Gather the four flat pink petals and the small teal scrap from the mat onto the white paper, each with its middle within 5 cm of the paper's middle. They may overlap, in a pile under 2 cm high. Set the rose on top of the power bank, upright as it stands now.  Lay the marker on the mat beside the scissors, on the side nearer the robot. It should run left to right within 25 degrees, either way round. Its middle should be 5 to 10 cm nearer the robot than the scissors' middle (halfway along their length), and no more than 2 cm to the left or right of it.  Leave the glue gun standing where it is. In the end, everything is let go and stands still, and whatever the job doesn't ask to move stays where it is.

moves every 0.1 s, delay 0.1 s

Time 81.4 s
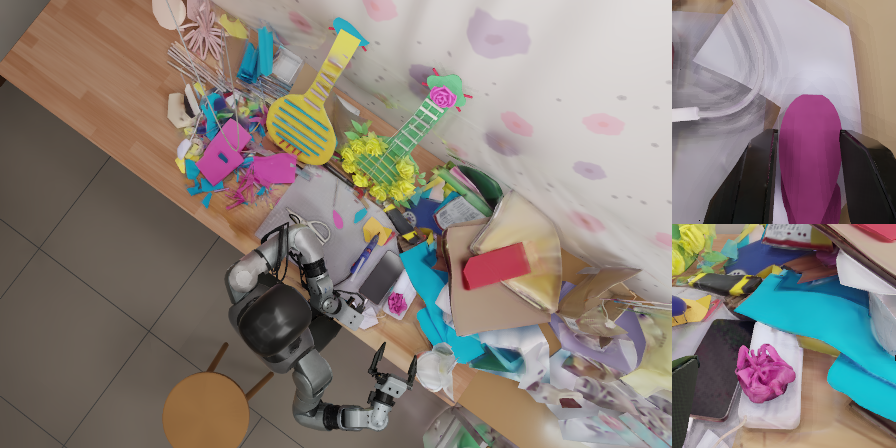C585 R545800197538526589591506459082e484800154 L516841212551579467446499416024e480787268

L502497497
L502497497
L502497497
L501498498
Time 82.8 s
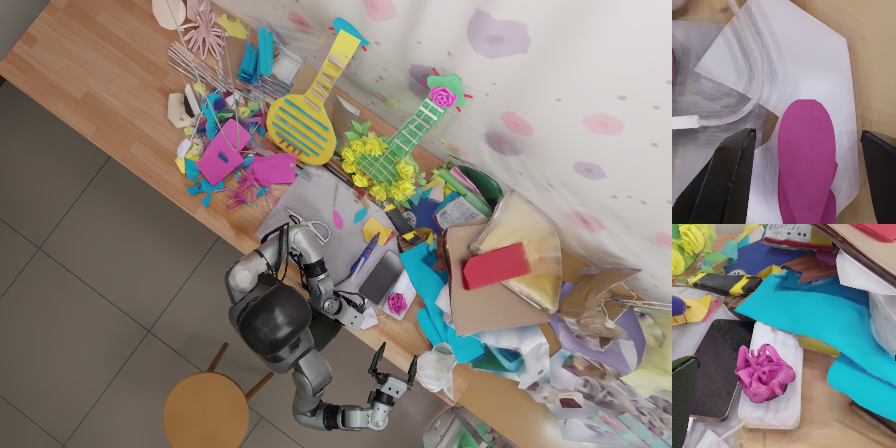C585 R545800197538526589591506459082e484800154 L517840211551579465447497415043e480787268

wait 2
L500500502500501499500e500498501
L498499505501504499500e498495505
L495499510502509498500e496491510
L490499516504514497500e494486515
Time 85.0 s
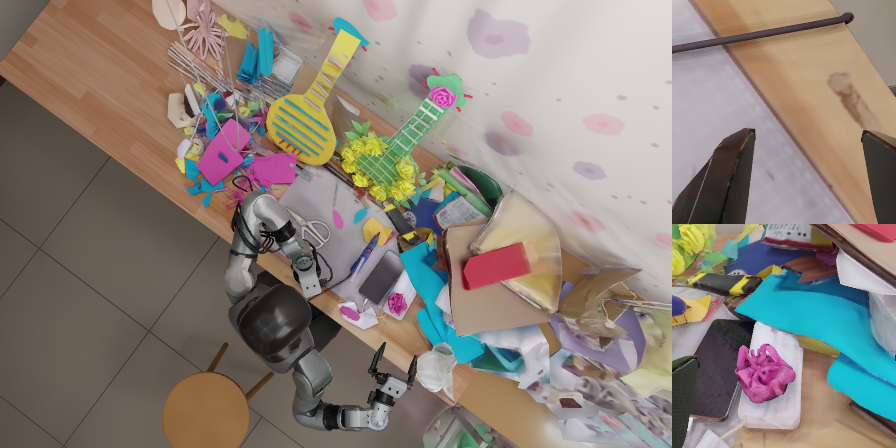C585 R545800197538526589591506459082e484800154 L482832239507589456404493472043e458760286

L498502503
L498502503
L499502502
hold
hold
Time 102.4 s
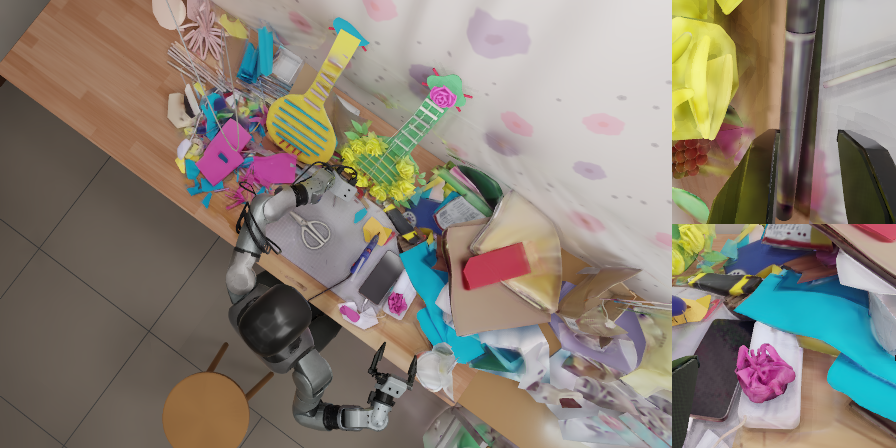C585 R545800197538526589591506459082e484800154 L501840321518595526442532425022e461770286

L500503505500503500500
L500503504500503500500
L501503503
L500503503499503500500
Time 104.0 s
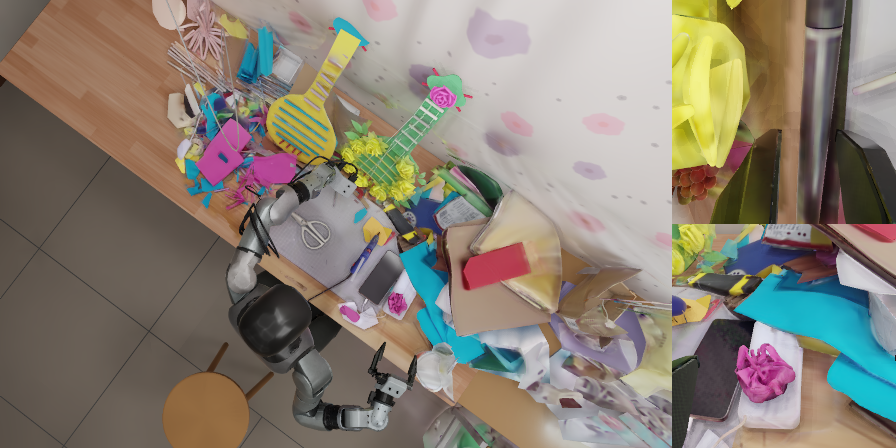C585 R545800197538526589591506459082e484800154 L502844324520595525439532428021e463776285

L498504497
L498504497
L498504497
L498504497
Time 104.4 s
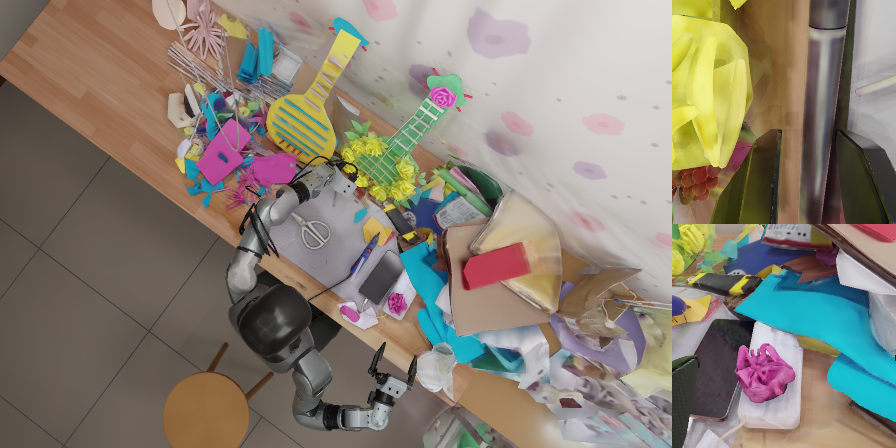C585 R545800197538526589591506459082e484800154 L502844324521595525439532428021e463776285

L498504497
L498504497
L498504497
L498504497
L499504497
L498504497
L498503497
L499503499499501500479
L500503500499500501479
L501501502500500500491
L500501501500500500491
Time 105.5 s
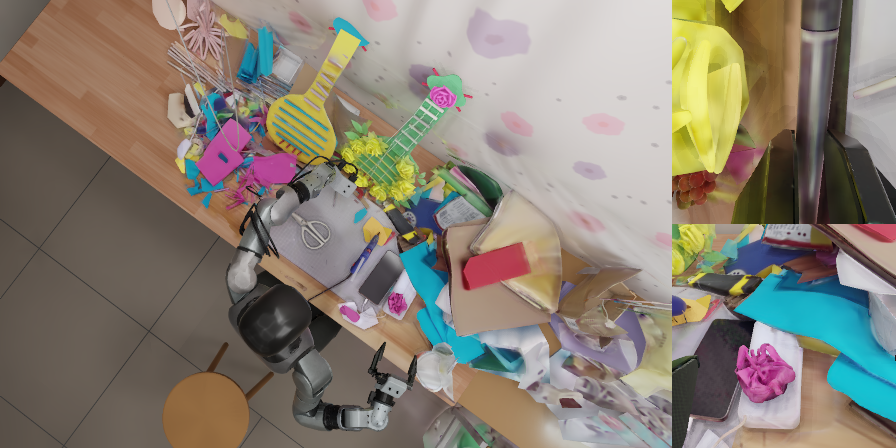C585 R545800197538526589591506459082e484800154 L502844325521595525438532428011e463777285

L499496499499502500491
L499490499499504500491
L499489499500508501491
L501487501501512500491
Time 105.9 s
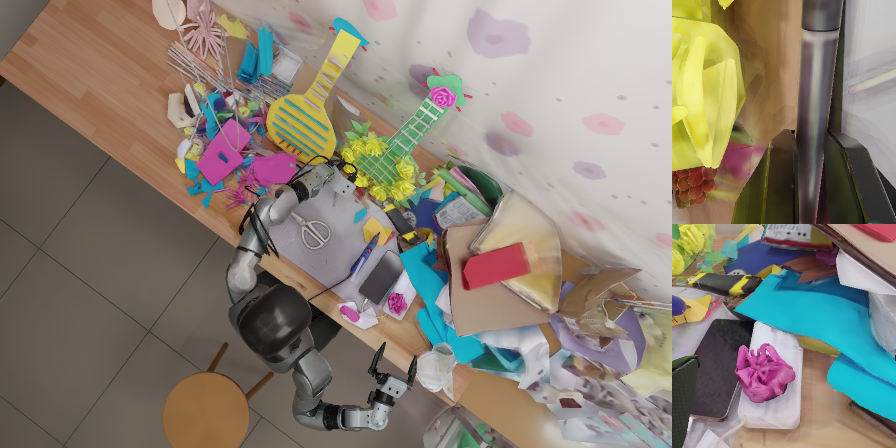C585 R545800197538526589591506459082e484800154 L501843324521595522435531430011e462776285

L503490500501514499491
L504491499500515499491
L508493494500514499491
L510494493501511499491
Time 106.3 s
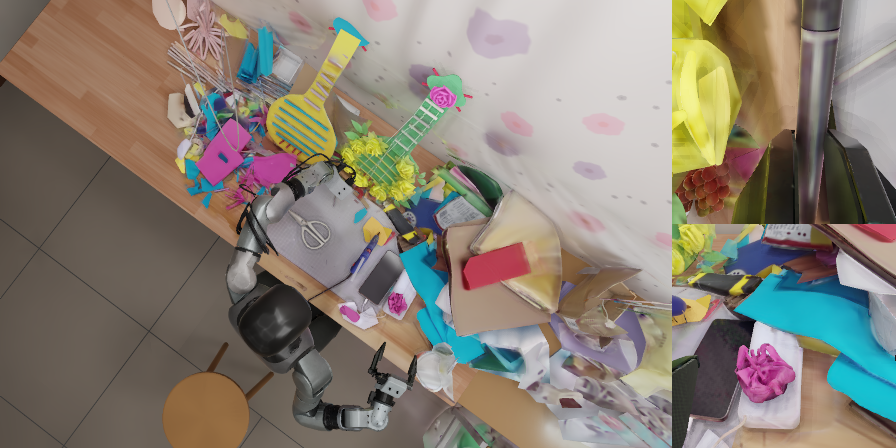C585 R545800197538526589591506459082e484800154 L502842322524595518424530442011e461774286

L510495490501506499491
L512494489501503499491
L512494488
L510495492
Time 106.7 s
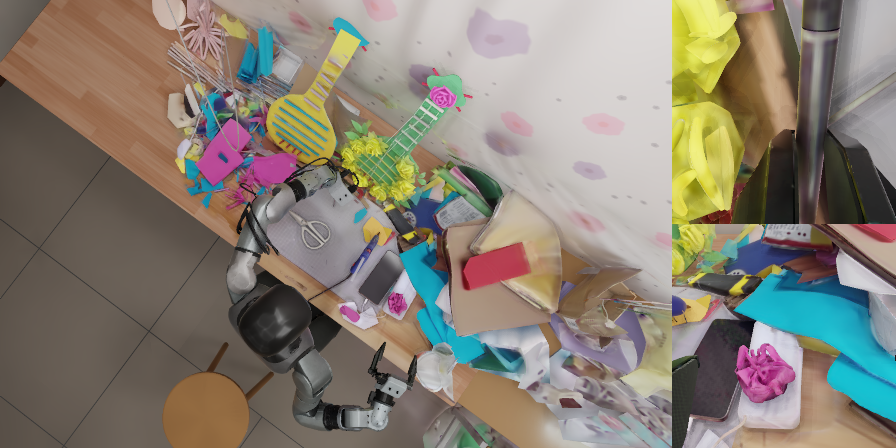C585 R545800197538526589591506459082e484800154 L505842318525595516420530447011e461773286

L510495491
L512495490
L513494488
L511494490
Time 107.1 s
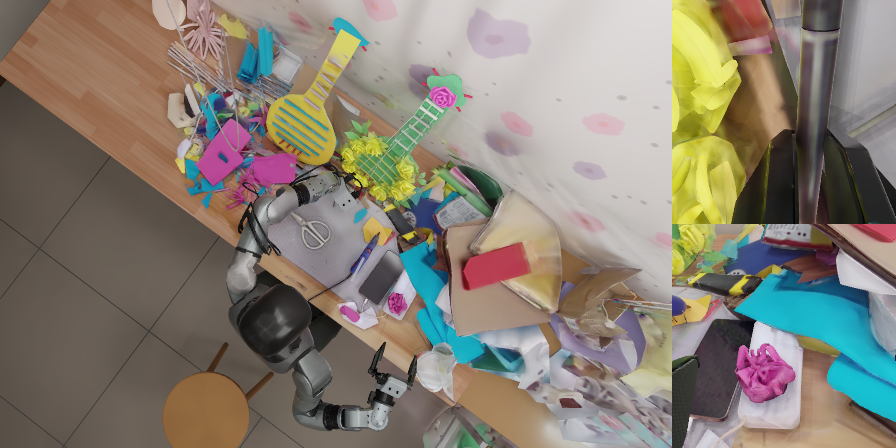C585 R545800197538526589591506459082e484800154 L508842313525596516420529448011e463771286

L509490491
L508487490
L508486490
L502486492
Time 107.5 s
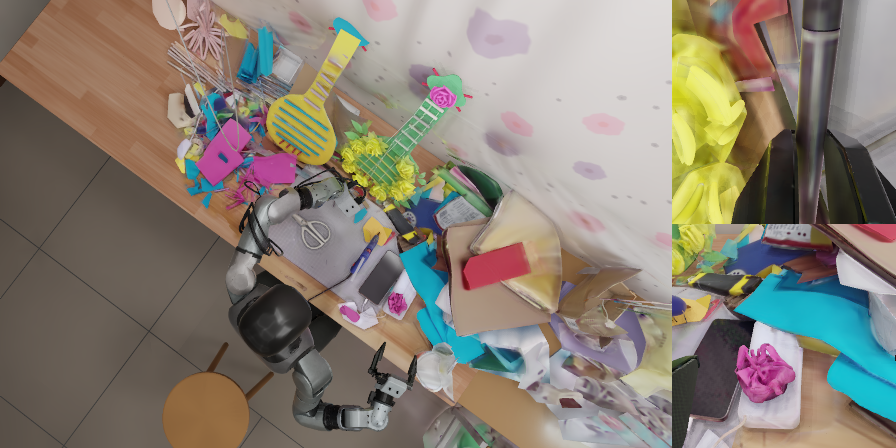C585 R545800197538526589591506459082e484800154 L509840309525596516420530448011e463769286

L498485493
L496484492
L496485490
L495485490
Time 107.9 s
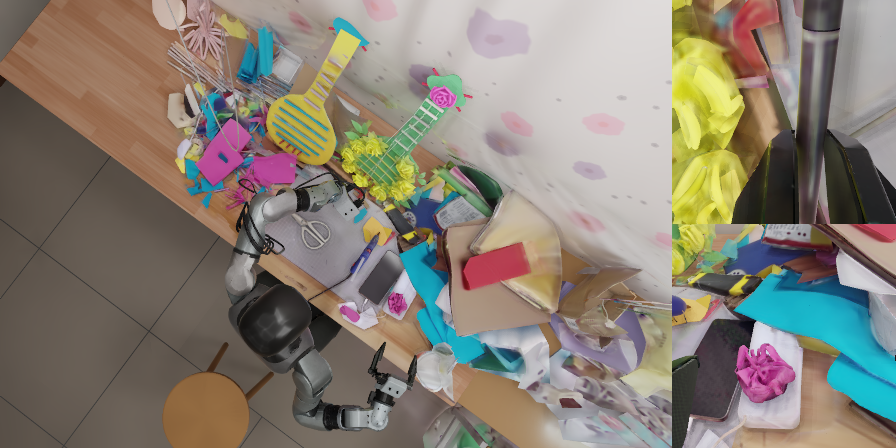C585 R545800197538526589591506459082e484800154 L508836307525595517420530448011e461765286

L497488493
L500492496
L502495499
L504494501
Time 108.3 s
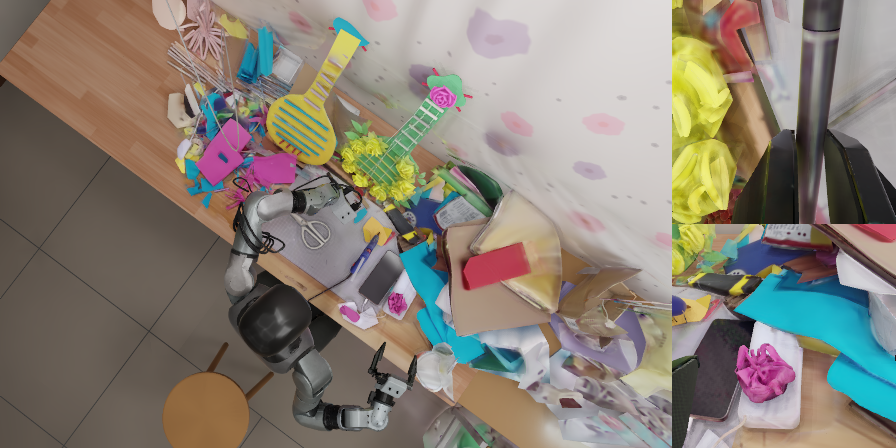C585 R545800197538526589591506459082e484800154 L506834305524596516420529448011e459762286

L504494501
L504494501
L503496501
L502497500
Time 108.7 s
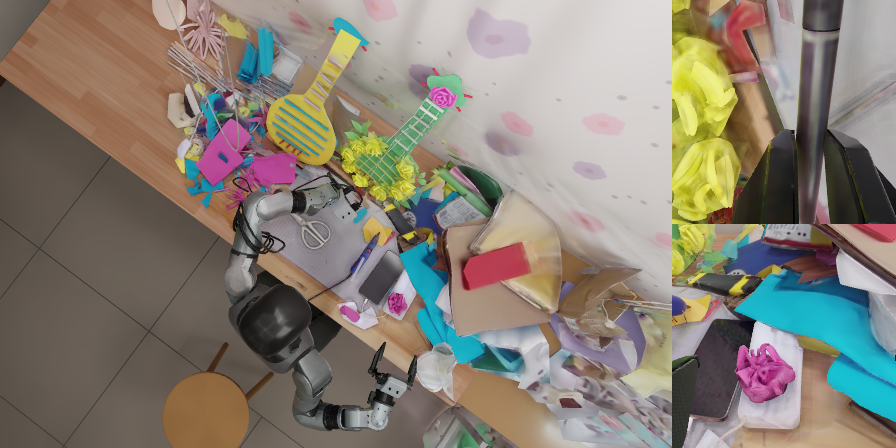C585 R545800197538526589591506459082e484800154 L506833305525595517421530447011e459762286

L502498500
L502499500
hold
hold
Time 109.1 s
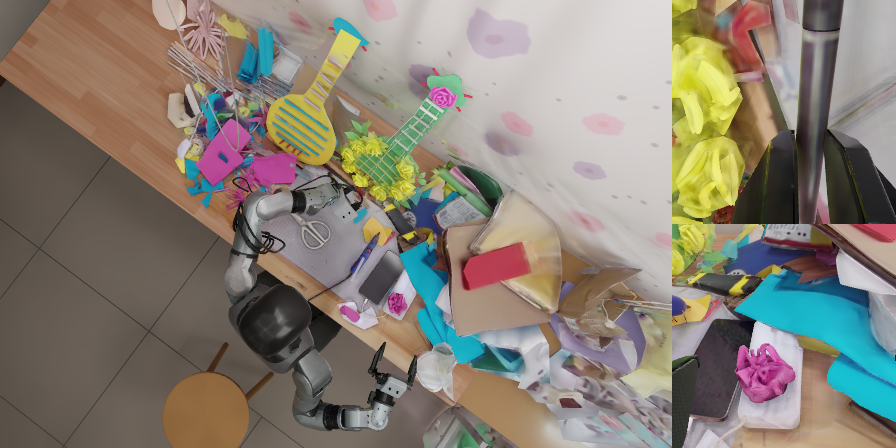C585 R545800197538526589591506459082e484800154 L507833305526595517421531447011e459761286

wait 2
L498501497499499500490e499500500
L492504491497497501490e497499501
L483508482494495503490e493498502
L473510473491493506491e490496502
L464512465488492509490e488496502
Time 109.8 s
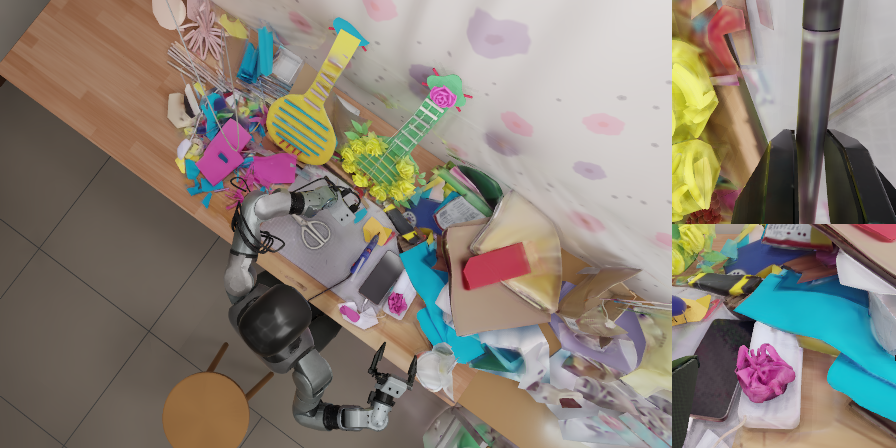C585 R545800197538526589591506459082e484800154 L502835301522597513423526441011e457761287

L456512457486491512490e487495502
L448511452486492515490e486496502
L443508449486493517491e485496502
L440505450487495518490e485497501
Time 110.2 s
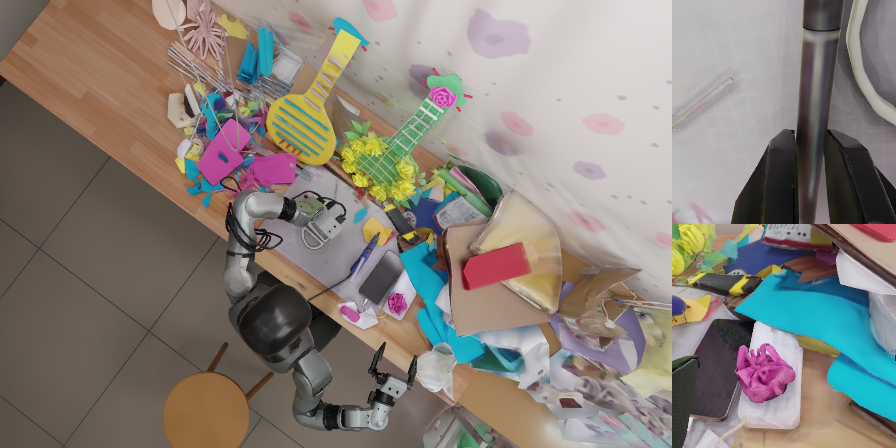C585 R545800197538526589591506459082e484800154 L486837286507600499428504430011e452759288

L442500453488496518491e486497501
L446498459490498516490e488497500
L455497467492500514490e491498500
L469498477495501510490e495499500
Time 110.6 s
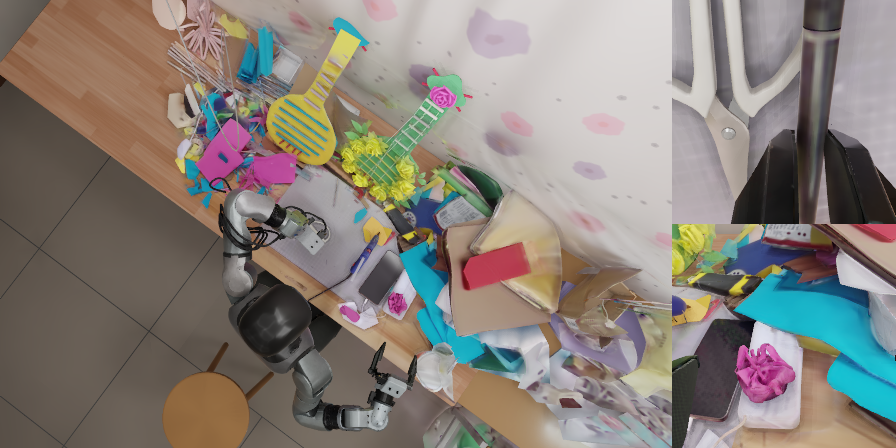C585 R545800197538526589591506459082e484800154 L469836272490599487432484428011e448758288

L482499487497501506490e498501500
L491500494498500503490
L495500496
L496501497
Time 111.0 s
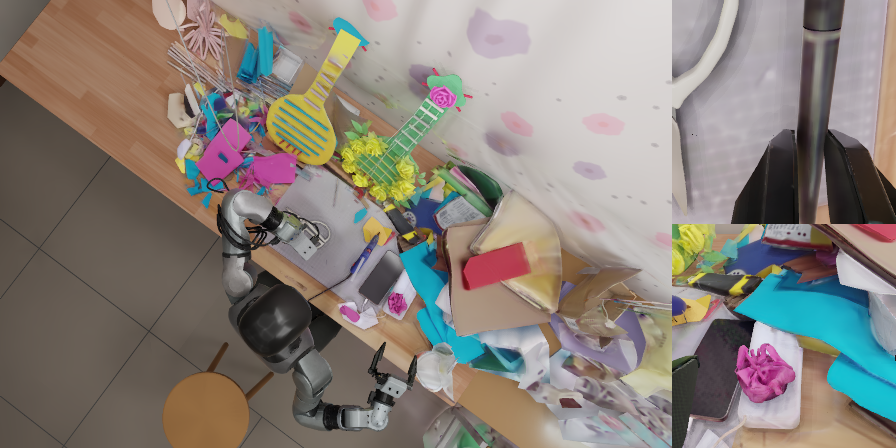C585 R545800197538526589591506459082e484800154 L466836270486598486433480429011e447758288

L496501497
L496501497
L496501497
L497501498
L497501499
L498501499
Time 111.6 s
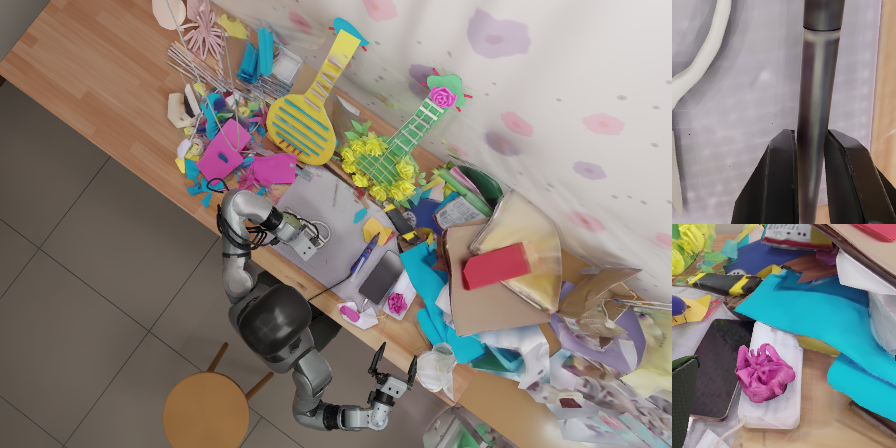C585 R545800197538526589591506459082e484800154 L465836269485598485433479429011e446758288

hold
hold
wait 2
L500508500e504505501
L500523500e510515503
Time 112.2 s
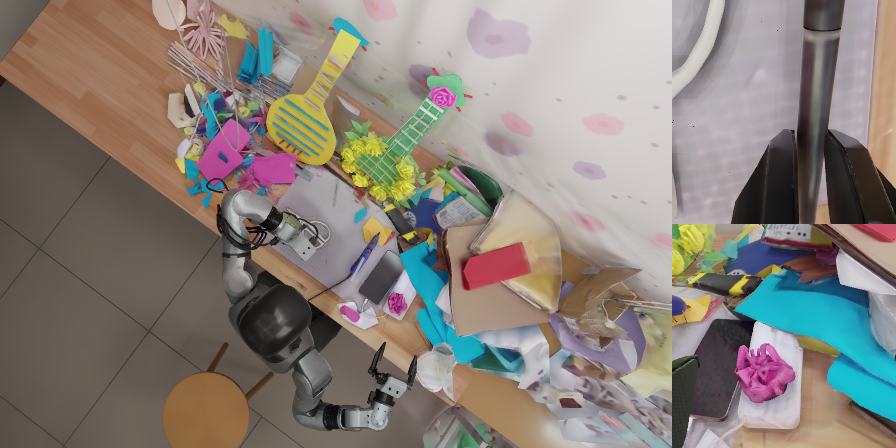C585 R545800197538526589591506459082e484800154 L464837269484598484433478429011e447759288

L501529501e511519503
L503518503e507512502
L505506505
L504501504
